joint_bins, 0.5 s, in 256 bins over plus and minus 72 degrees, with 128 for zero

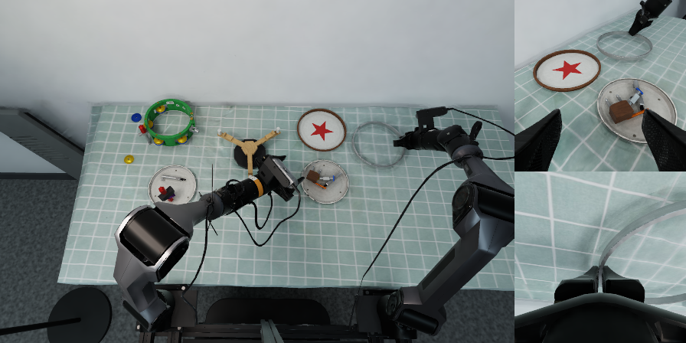R joints -20 126 -87 27 30 -50, 506 -420 32, 49 9 -86, -18 98 -1, 4. L joints -37 110 -49 29 -37 -20, 358 -39 106, 55 -73 -40, -80 -60 1, 75. Camera 36 50 851, 39 1 -92, 2 -100 0

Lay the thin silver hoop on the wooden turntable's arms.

138 118 133 117 128 146 0 140 118 146 125 121 133 192
